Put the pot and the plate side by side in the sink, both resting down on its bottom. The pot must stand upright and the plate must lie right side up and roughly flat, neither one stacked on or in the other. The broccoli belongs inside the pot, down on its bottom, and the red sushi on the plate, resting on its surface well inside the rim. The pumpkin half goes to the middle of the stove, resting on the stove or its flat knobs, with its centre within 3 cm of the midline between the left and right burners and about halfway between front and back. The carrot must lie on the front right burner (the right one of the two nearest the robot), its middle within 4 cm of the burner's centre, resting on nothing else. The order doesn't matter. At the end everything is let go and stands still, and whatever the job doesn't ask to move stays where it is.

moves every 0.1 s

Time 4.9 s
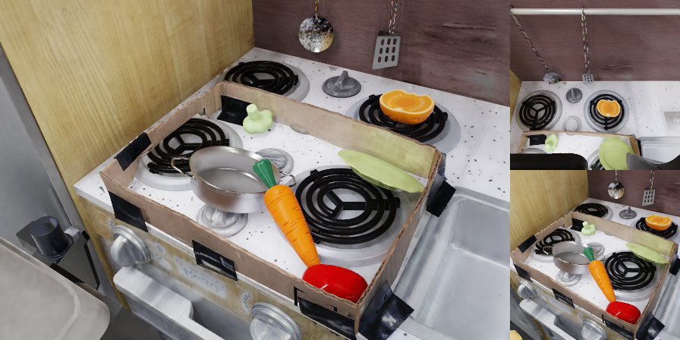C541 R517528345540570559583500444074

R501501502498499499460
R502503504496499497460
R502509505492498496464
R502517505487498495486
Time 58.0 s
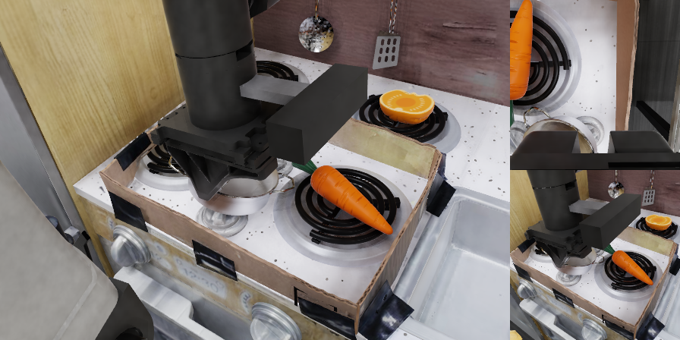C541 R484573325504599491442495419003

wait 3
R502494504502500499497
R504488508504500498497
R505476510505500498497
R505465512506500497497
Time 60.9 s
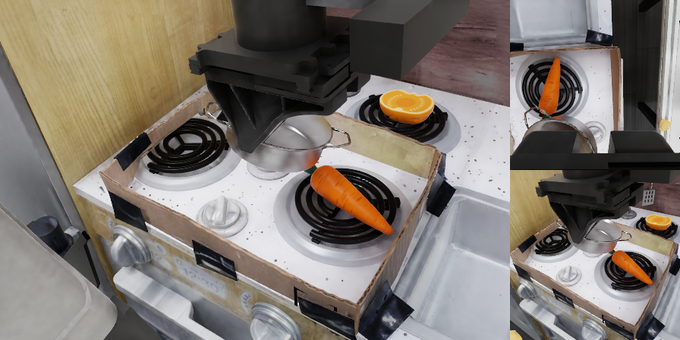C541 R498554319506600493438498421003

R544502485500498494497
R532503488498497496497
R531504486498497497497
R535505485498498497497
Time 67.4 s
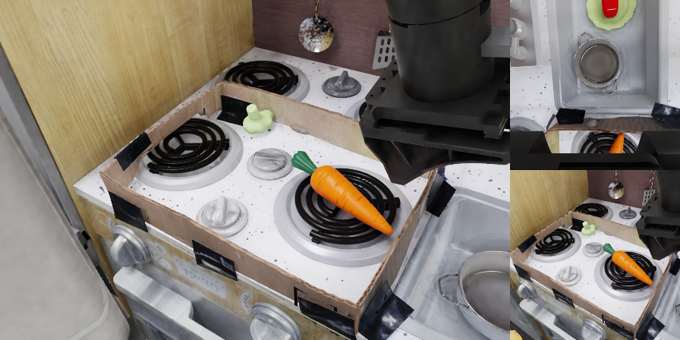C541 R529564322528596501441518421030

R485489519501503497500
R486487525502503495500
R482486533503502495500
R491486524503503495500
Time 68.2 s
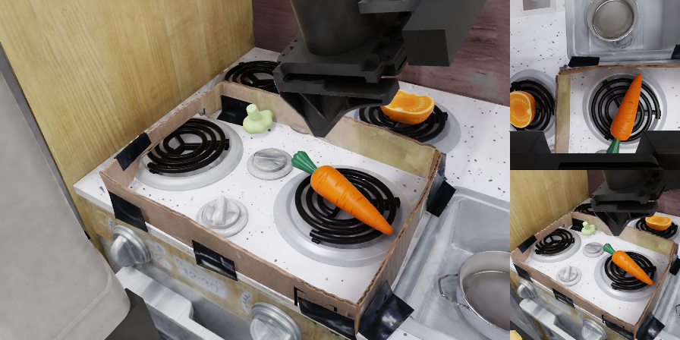C541 R514563338529596504444520420030

R489491524502503497500
R486490527502503497500
R479490534502502497500
R487491525502502497500
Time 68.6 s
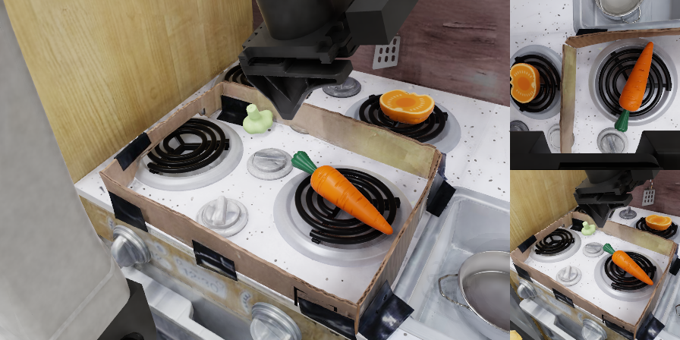C541 R507563347529596504445520419030

R488492524502503497500
R486492525501502498500
R482492530
R486492525502501498500
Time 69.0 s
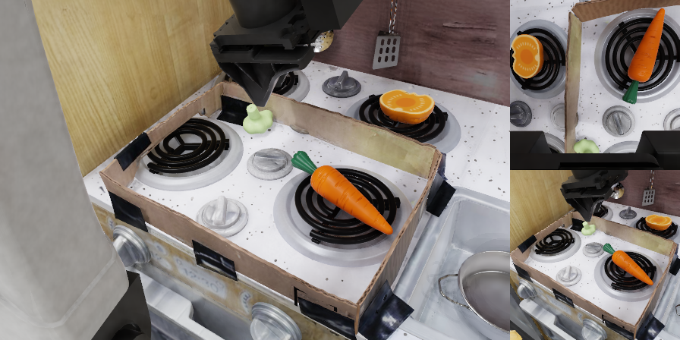C541 R500564354529596504445520419030

R489492520501502498500
R491493516500502498500
R492494516501502497500
R493494514501502497500
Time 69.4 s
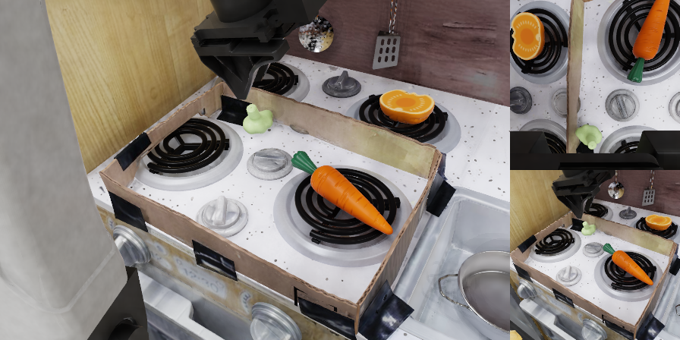C541 R494565360529596503445519419030

R496493511
R497492511501501498500
R498493510
R497493510
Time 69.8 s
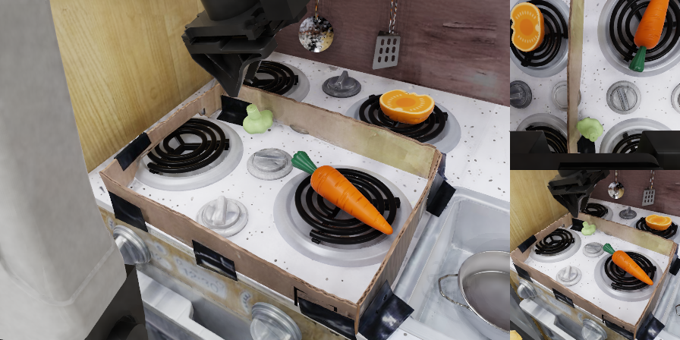C541 R492565362529596502445519419030

R497493509
R498493508
R500492507
R502492506
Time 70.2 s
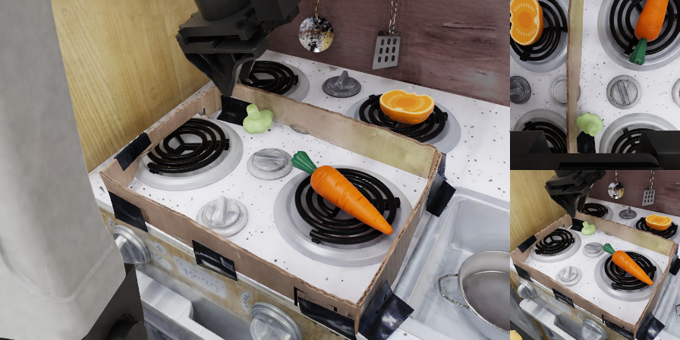C541 R491566363529596502445519419030

R503492505
R503492504
R503492504
R503492504
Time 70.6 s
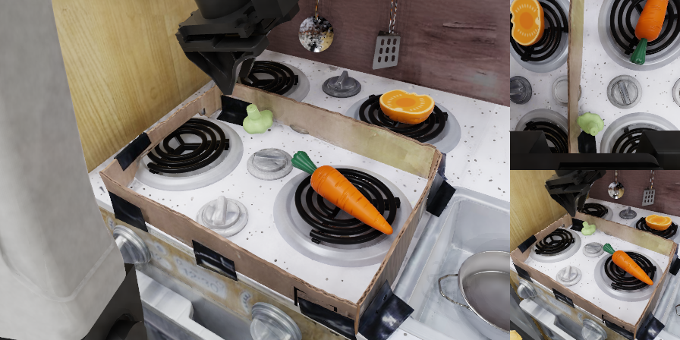C541 R491565364529596503444519419030

R503493504
R502496502
hold
hold
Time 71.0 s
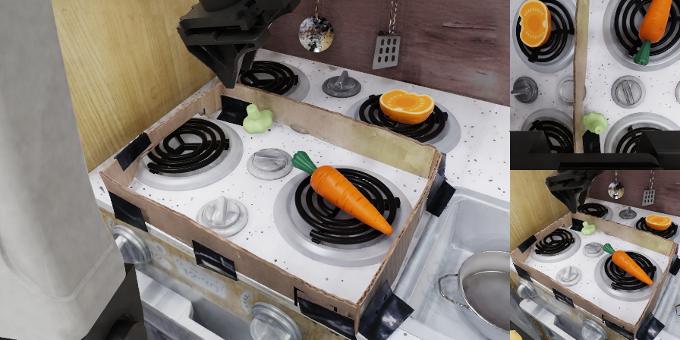C541 R492564364531595503445521419030

hold
hold
R507508494498500500508
R513515488497500501508
R515518485497500501505
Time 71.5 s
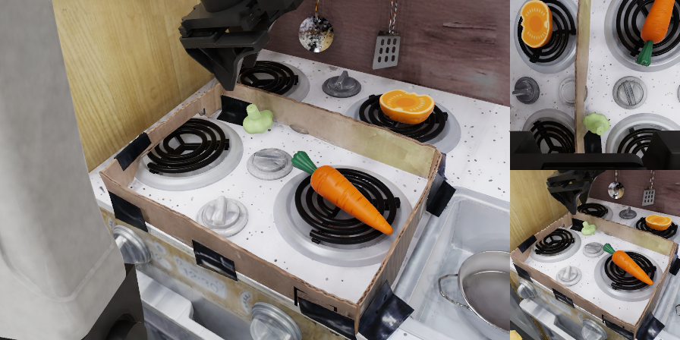C541 R493564364531595503445521419040

R512525485496500501500
R506525488496499501500
R502523492497498501500
R502522491497499501500
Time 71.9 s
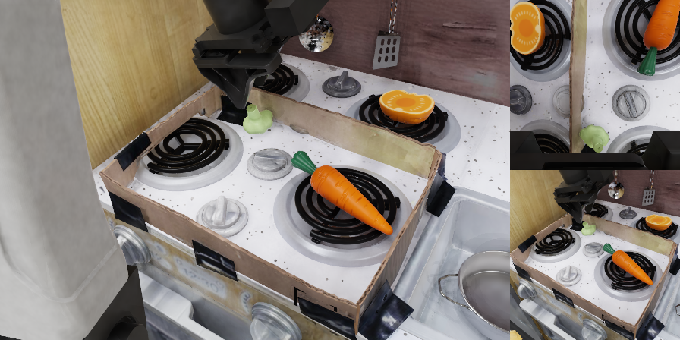C541 R495569363531595503444520419039

R502520491497499501500
R502519492
R502517493
R503516494498499501500
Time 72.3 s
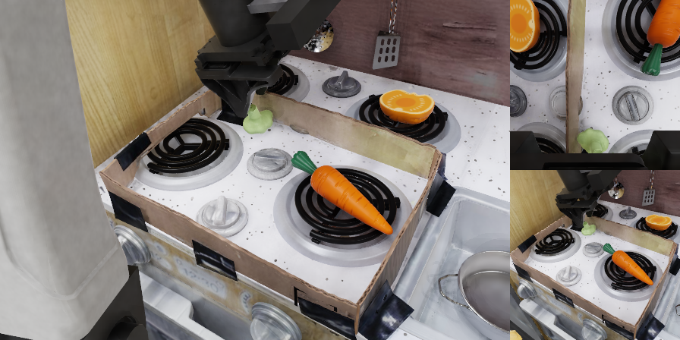C541 R495573364531595503445520419039

R503514496499499501500
R503513496
R503512494
R503511494
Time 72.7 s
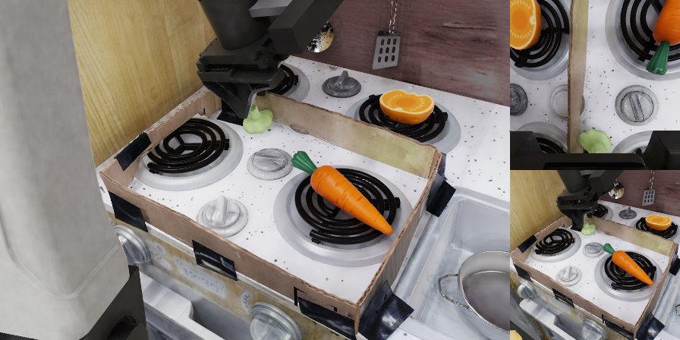C541 R495574364531595504445521419039

R503510494
R503509493
R503508494
R503508493
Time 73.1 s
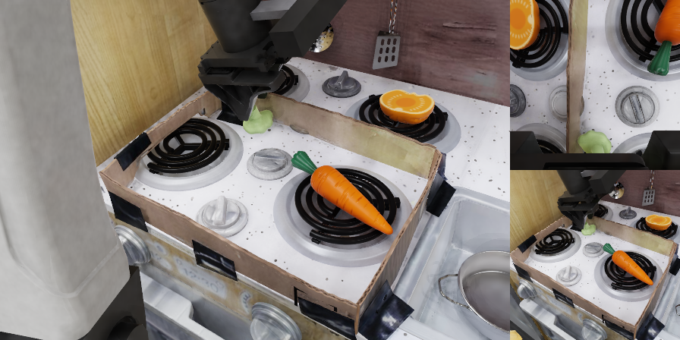C541 R495575364531595503445521419039

R502507494
R500505495
R499502498
R498501499
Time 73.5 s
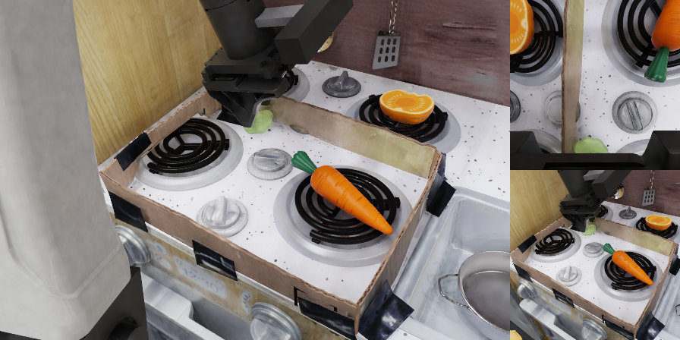C541 R496576363531595502445519419038

hold
hold
hold
hold
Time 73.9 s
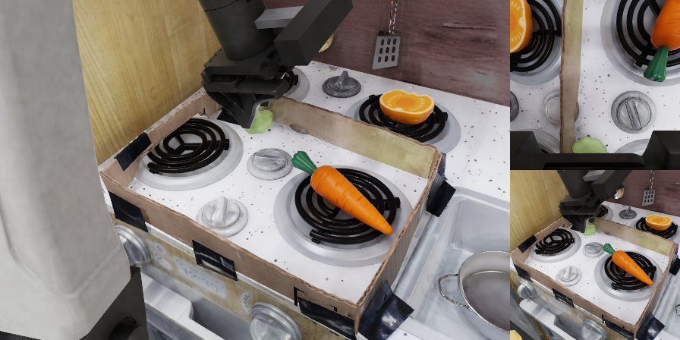C541 R496576363530595502445519419038

R500500500501500500461
R500500500501500499462
R500499500500500500477
R499500497499500500485
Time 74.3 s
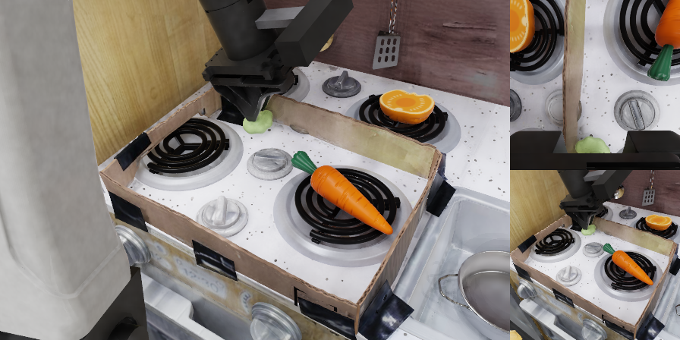C541 R496576364531595503445520419016

R499500498499500500485
R499500498499500500485
R500492502502500499490
R501484507504500499490
R502472509505500499490
R502461512506500498490
R502449510505500499490
R501440507504500499490
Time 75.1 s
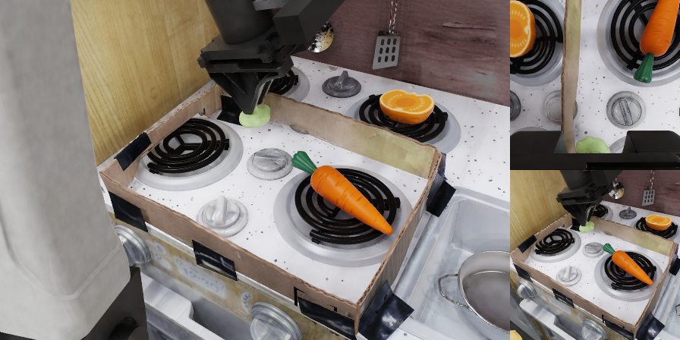C541 R495570361529596497445514418015

R502451508506500498490
R503467513508500498490
R503480512507500498490
R502484510506500498490
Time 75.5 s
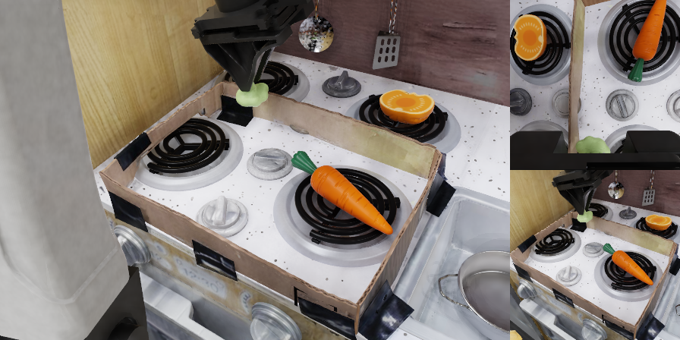C541 R495564360529596498445515418015

R502484510506500498490
R502484510506500498490
R502484509505500498490
R502487507504500499490
R501493503
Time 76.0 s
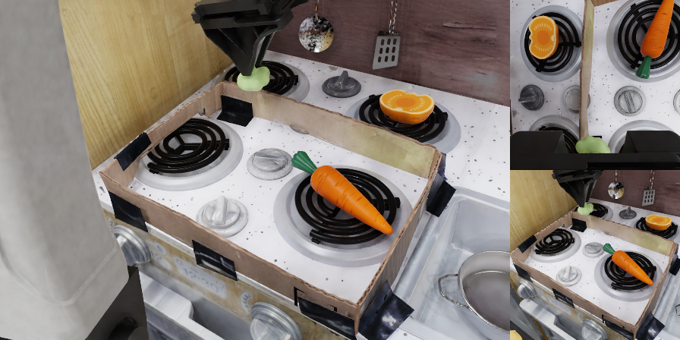C541 R496560363530595502445520419015

hold
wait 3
R506500490499502500490
R512499480498503500490
R521499470498505501490
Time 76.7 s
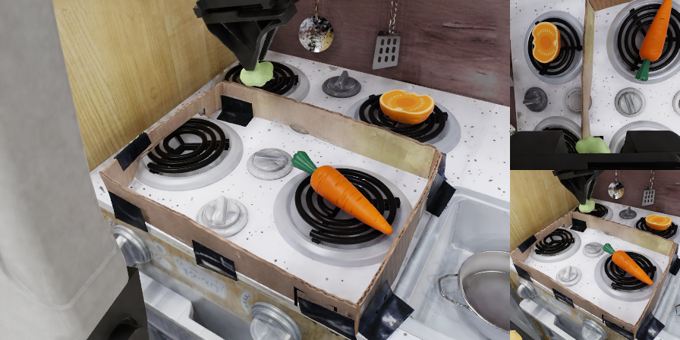C541 R497558362531595503444521420015

R528502462497506501490
R522506469496504502490
R519508470497504502490
R519508468497504502490
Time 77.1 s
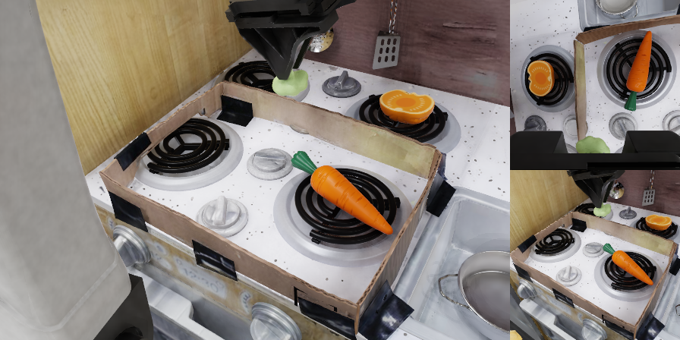C541 R506557351531595500437520425015

R523507463497505503490
R526506464498505502490
R524507464499504502490
R522508464499504503490
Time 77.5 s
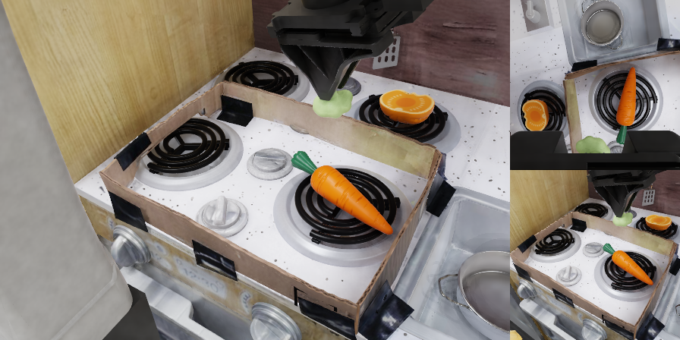C541 R515556341531595497431520430015

R522507464499504503490
R523506465499504502490
R522506466500503502490
R521507465499503503490
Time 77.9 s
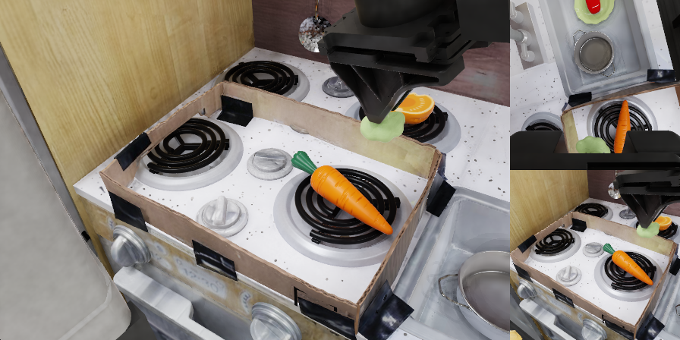C541 R526555328530595495425520437015

R520509464499503503490
R520510465499503503490
R519514465499503504490
R520518466499503504490
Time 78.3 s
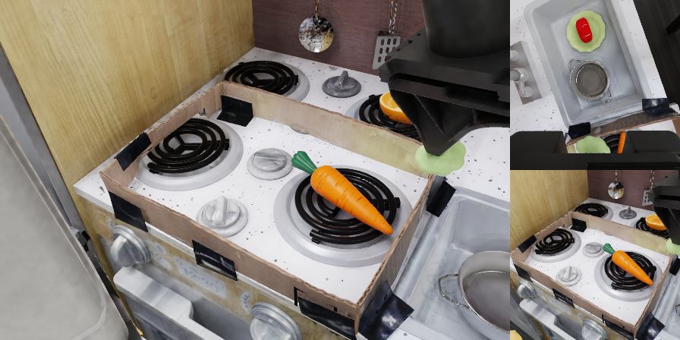C541 R535555316530595492420520444015

R519521466499503505490
R509520477498500506490
R507529482498501507490
R509540482498502508490
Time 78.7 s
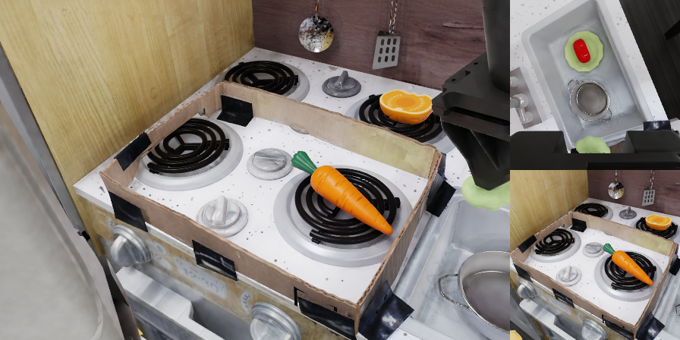C541 R541557308530595491417521448015

R511546478497504509490
R509552483497505509490
R510553493499505506490
R509555498499505505490
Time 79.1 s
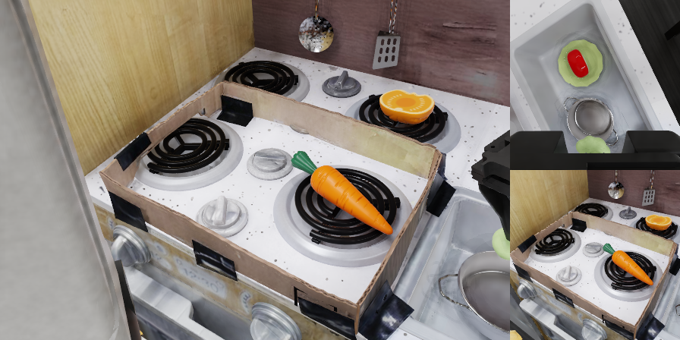C541 R547568305528596489415519452015

R501543497499504506490
R499541499499505506490
R501540502500506505490
R501542503499507505490
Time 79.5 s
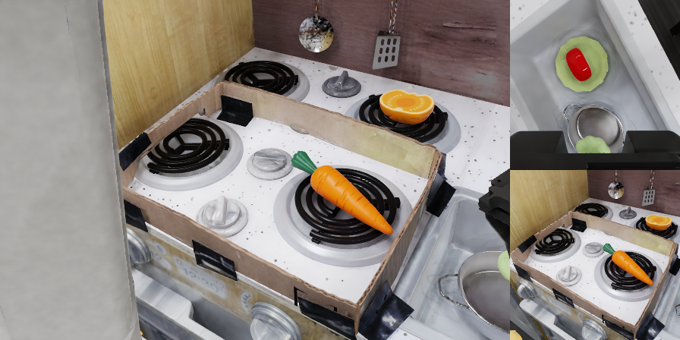C541 R552578306527596489413519455015

R495540501499506506490
R497532501499505504490
R500527502499503502490
R500524503499503502490
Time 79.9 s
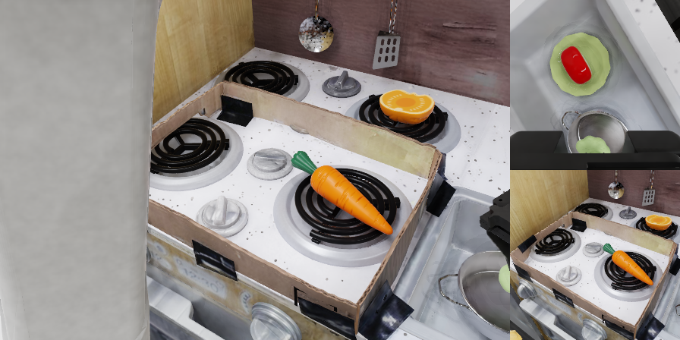C541 R554583307527596489411520459015

R499523502499502503490
R499522502499502502490
R499519502
R496520501498501503490
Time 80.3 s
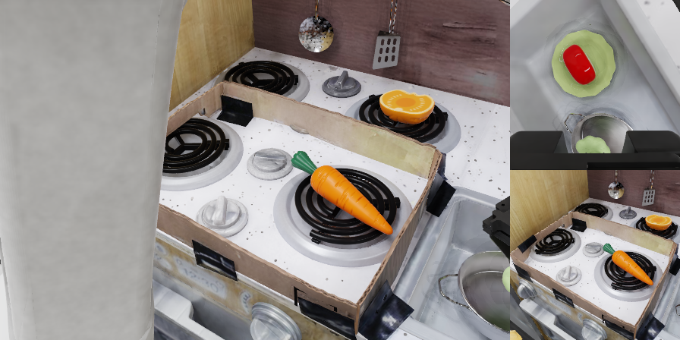C541 R555586308528596489411521460015

R493522501498501504490
R493523500498501504490
R493520500498501503490
R493518499498500504490
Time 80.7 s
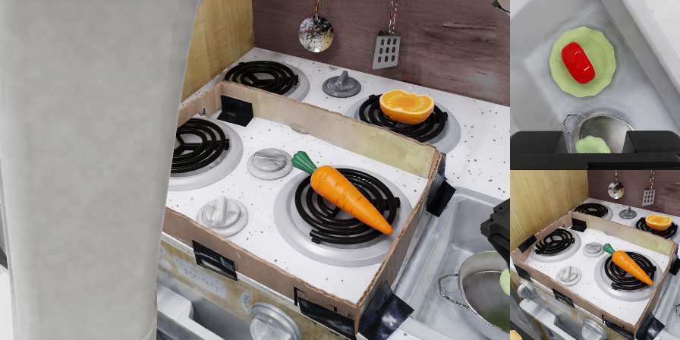C541 R556587309527596489411521460015

R492517498498500504490
R492517498498500504490
R492517498498500504490
R492517498498500504490
R492514498498500503490
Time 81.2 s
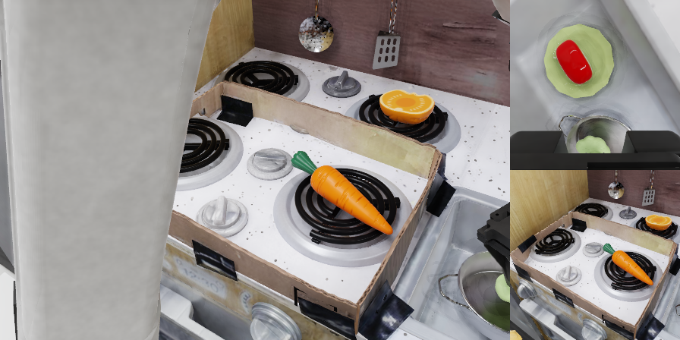C541 R555590309525596489410519460015

R494509499
R497504499
hold
hold
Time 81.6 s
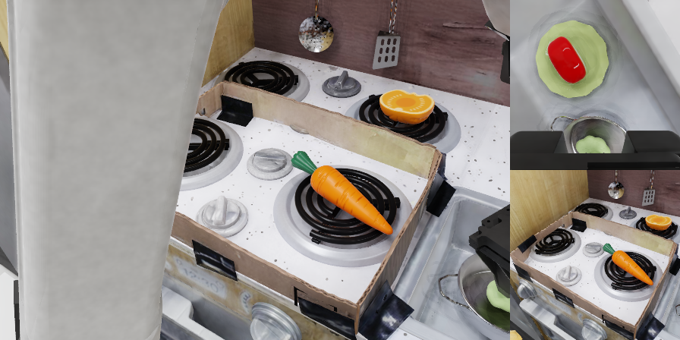C541 R554591308524596488410517460015

hold
hold
hold
R501498501500500500536
R502497501500500499536
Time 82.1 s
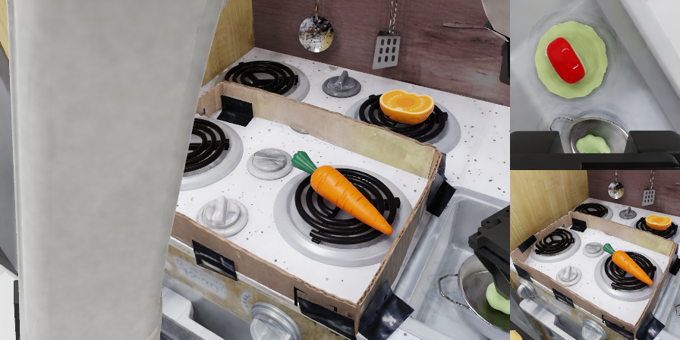C541 R554591308524596487410517460029

R504495502501500499531
R504493502501500498510
R507485504501500497500
R511477505502500495500
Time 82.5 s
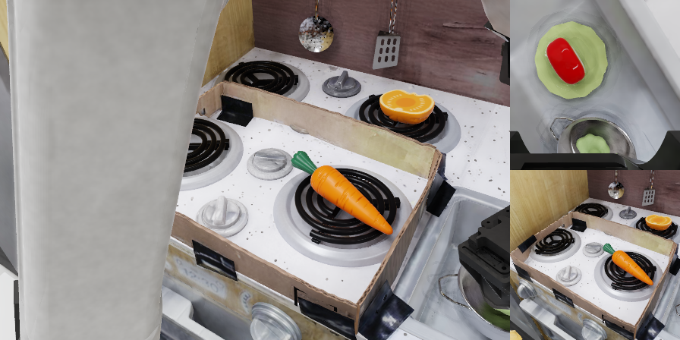C541 R554591308524596487410517460050

R510469505501497495500
R511461505501493493500
R511454507500486491500
R510451507498480491500
